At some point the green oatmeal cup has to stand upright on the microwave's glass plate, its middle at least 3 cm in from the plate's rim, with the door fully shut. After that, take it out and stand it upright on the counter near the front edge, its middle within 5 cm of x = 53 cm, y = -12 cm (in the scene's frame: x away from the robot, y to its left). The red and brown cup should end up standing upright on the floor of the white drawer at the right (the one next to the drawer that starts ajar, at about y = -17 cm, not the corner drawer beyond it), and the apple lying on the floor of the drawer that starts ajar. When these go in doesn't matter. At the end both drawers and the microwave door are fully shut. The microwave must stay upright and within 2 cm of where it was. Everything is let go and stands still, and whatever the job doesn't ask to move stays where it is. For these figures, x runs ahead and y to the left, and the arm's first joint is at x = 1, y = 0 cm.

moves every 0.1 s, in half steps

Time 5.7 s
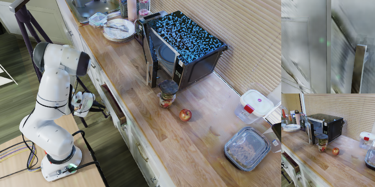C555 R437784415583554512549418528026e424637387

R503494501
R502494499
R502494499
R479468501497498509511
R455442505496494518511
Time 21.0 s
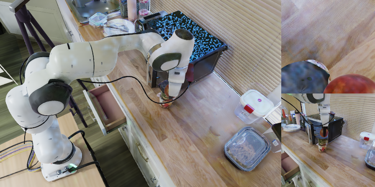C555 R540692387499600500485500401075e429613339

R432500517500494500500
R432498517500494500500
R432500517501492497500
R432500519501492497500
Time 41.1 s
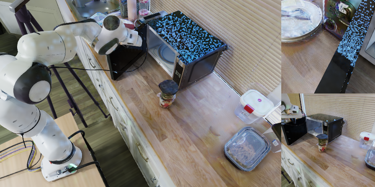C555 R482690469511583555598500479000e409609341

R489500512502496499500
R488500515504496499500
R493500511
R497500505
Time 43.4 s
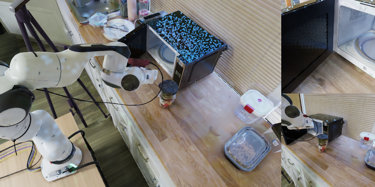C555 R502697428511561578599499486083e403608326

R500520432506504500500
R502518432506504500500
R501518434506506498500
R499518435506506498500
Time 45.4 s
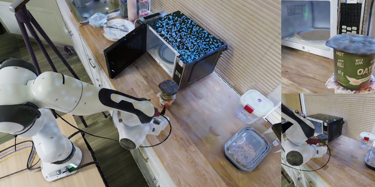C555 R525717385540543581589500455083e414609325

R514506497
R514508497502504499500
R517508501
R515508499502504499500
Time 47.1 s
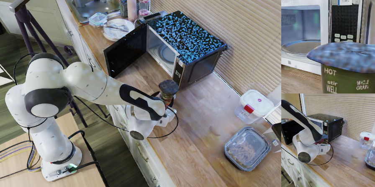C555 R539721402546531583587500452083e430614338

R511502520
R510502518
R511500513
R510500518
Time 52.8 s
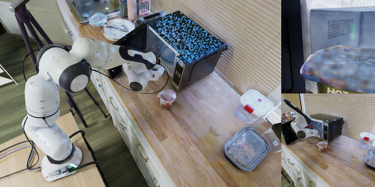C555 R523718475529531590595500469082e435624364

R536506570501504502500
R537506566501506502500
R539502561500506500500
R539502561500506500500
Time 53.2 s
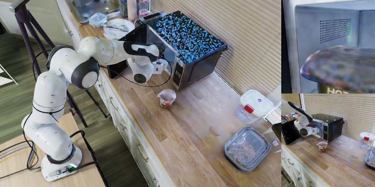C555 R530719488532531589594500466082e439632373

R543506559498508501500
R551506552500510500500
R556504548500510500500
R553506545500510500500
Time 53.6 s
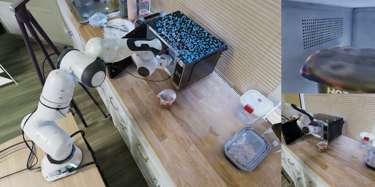C555 R540721499538531587592500460082e443642381

R548508537498510501500
R539502527500508500500
R532504519
R526506514500502500500
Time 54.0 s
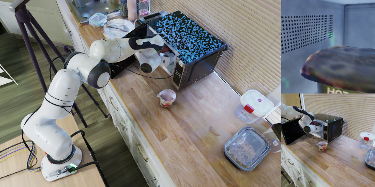C555 R547722504542531585590500456082e446651386

R523506513
R519504513500504500500
R513502508
R510506505
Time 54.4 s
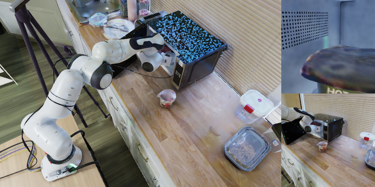C555 R550723506543531585589500454082e447656388

R510508505
R512510504
R511510507
R508506504
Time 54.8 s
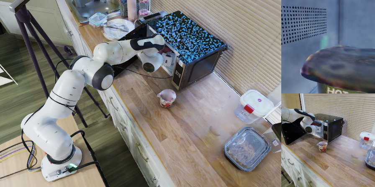C555 R552725507544531585589500454082e448659389

R504504501
R501502497
R501502497
R501504497
R501502497
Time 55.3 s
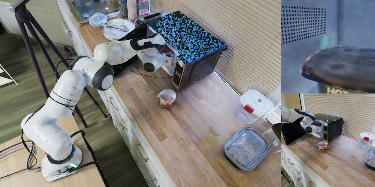C555 R552725507543531585589500454082e448659389

R501502497
hold
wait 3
R500502500498502501514
hold
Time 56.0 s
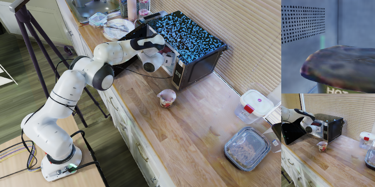C555 R553726507544532584589500453083e448659389

hold
R500494506
R501494502
hold
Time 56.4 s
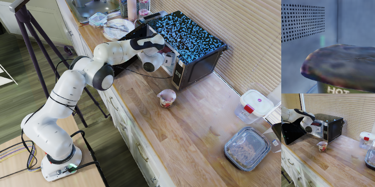C555 R553726507544532584589500453083e448659389

R497502499
R497504497
R495502491
R494498487
R488490477
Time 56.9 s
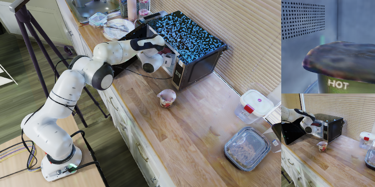C555 R552726505544532584588500453083e447657388

R483486470
R468484460502496499500
R453486455500494500500
R443490450500492500500
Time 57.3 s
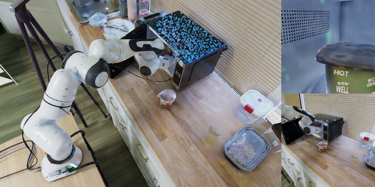C555 R545723497542532585590500456083e444646383

R442490452498490501500
R440490455500490500500
R445488451496490501500
R449482448494490502500
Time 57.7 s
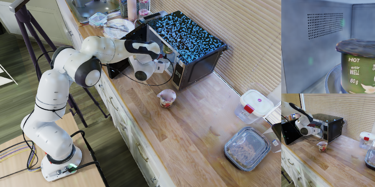C555 R533721488536534587593500462083e439634375

R450478447492488503500
R455476448491488505500
R460474444489488506500
R457450443479486507487
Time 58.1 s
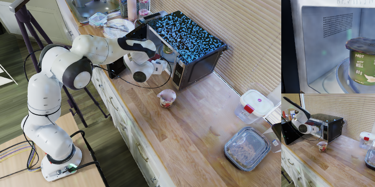C555 R525716476527542587596500470080e433624365

R450430439471486508487
R453416455467488509473
R468446475479492507478
R477460482479492507490
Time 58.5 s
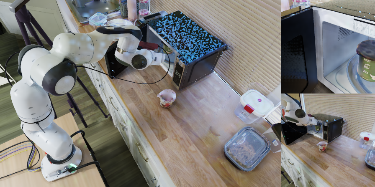C555 R517702469518558579598500478050e425615354

R485470482482496504500
R464438481479496505480
R466458486484498503480
R456452483479498505491
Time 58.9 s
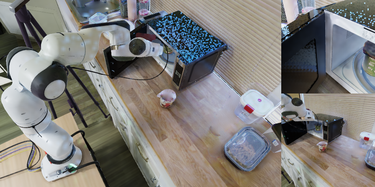C555 R511692466514568572598500481031e420612347

R475470487485498505500
R454460490485502505489
R441462493486504503489
R425462498485506501485
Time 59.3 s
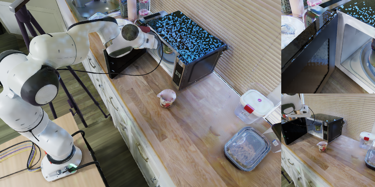C555 R501684465513576564598500480017e415610341

R428464499490508501490
R441476495491508503500
R439480506491508503500
R435476514492508501500
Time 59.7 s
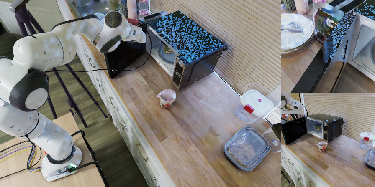C555 R487678466515580558597501474010e409608335

R437480515492508501500
R443488524496510499490
R446492533498512501490
R447496543498512501500
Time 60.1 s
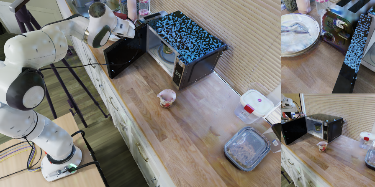C555 R474675472518582554594501467000e406608335

R450500544498512501500
R457498546499512498500
R459518541499510498500
R467532534500510500500
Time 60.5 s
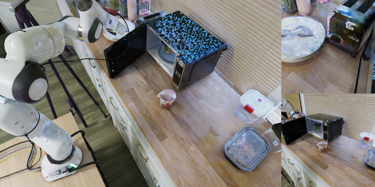C555 R464677481522582552592501460000e406609339

R486528520500506500500
R496524508
R501526497
R499534498
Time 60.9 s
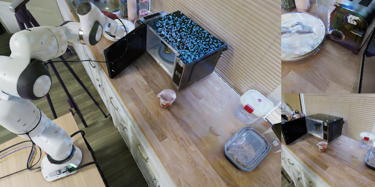C555 R463684483523583551591500458000e408609341

R501528502
R501518502
R500514500
R498514501
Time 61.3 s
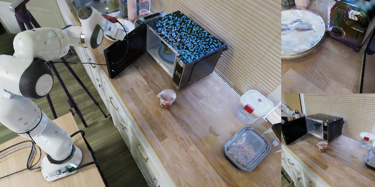C555 R463688483523583552591500458000e409609343

R498514501
R501514502
R501514502
R500508500
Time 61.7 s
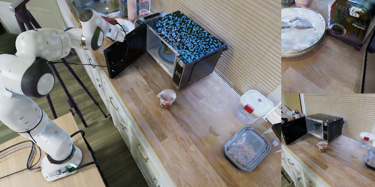C555 R463691483523582552591500458000e409610344

hold
hold
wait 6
R513500489
R528500476
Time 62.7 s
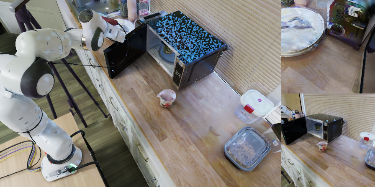C555 R465691482524582552591500458000e409609343

R535500467
R532498470
R541500465500506500500
R551500457500510500500
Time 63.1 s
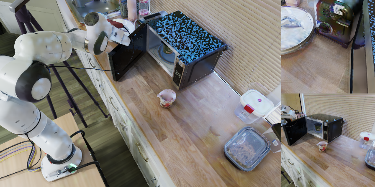C555 R471691476524582551590500457000e408609340

R556502454500512500500
R558500459500510500500
R561500467500510500500
R563500468500512500500
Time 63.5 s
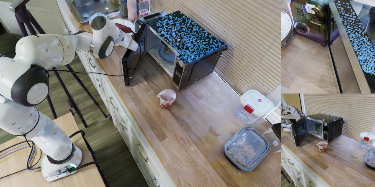C555 R486691466530582549585500448000e409609338

R566500476500512500500
R568500481500510500500
R571502485500510500500
R572502488500512500500
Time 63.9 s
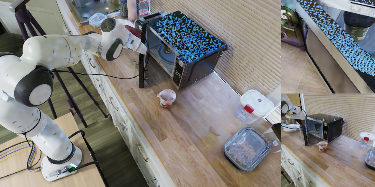C555 R500691461534582546581500441000e412609340

R570500495500512500500
R571500499500512500500
R573500505498510501500
R573500509498510501500
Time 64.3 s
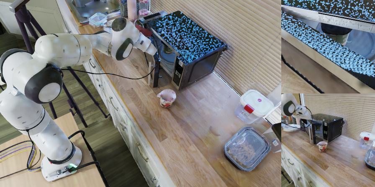C555 R514691461537582543575500434000e418611345

R570500512500512500500
R542500507499508498500
R534500507497504499500
R532498513500504500500
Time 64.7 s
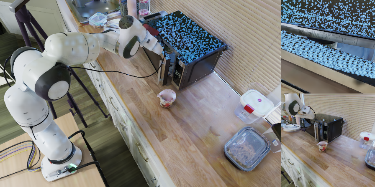C555 R523691462540582541572500430000e423613349

R541500514501506502500
R531504511
R520502508
R515498508
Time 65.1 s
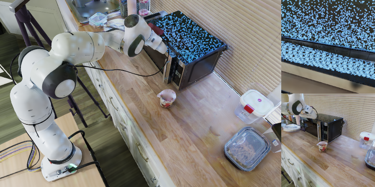C555 R529691464541582541570500429000e427615352

R517500507
R515502506
R511502507
R511500509
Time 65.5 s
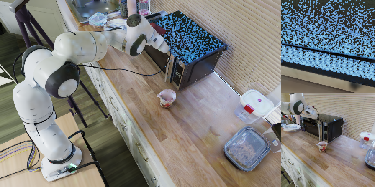C555 R532691465541582541570500429000e428616353

R511500509
R511500509
R506500504
R503500503
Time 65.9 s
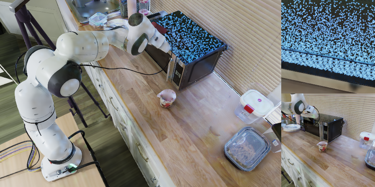C555 R533691466540582540570500429000e429617354

hold
hold
hold
hold
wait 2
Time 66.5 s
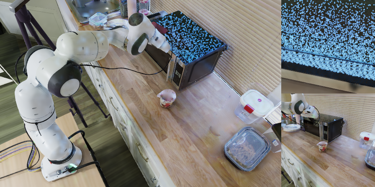C555 R533691466540582540570501429000e428616353

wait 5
R475474475499502498524
R447446448499502498524
R442450446498500501521
R463474464499500503507
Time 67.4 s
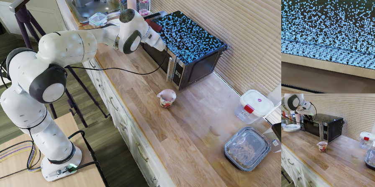C555 R525681458541582540570500429028e421612346

R494506496
R501508502
hold
R497498497
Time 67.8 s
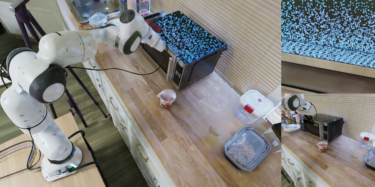C555 R525682458541582540570500428029e421612346

R497502497
R497502497
R497500497
hold
hold
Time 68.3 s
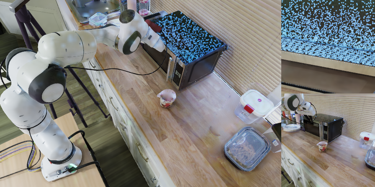C555 R525682458540582540570500428029e420612345

hold
hold
R508508485501504502500e499500496
R524528439499518511500e498498488
R544556373501534521500e495494472
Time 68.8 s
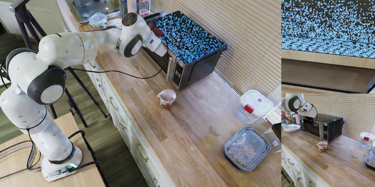C555 R528687449539585536562504422029e420611344

R549576315501550529500e488490460
R538594276504562537500e480490454
R513606251506572542500e474490454
R486608239511578545500e464490457
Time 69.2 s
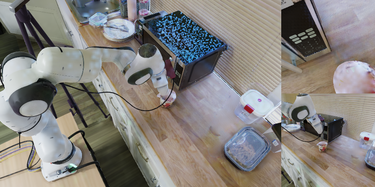C555 R535708399527594522513519403029e417610335

R450606240513582544500e454490463
R416600264517584543500e448492471
R395592295516584541500e449494479
R386580330517578537500e450496489
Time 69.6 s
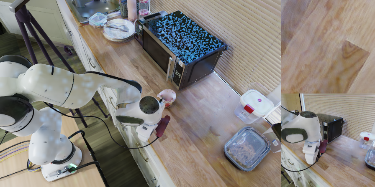C555 R520727354511597521452524415029e408608329

R388566369517570530500e454498496
R399550407517558524500e461498503
R421536442512542517500e470500504
R456518470508524510500e484500503
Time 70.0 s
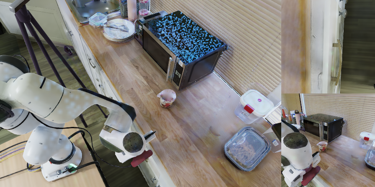C555 R499739331503596529417518448029e401608329

R487504494503508503500e494500502
hold
hold
hold
